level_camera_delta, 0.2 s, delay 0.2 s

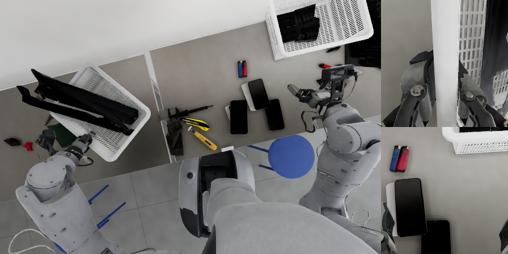R 404 566 169, -13 58 80, 99 0 16, 121. L -444 613 -30, -8 86 50, 59 -36 72, 9. Camera 768, -4 100 1, 100 4 0

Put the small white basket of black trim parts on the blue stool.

R482489490492498504489 L564503512500511499491
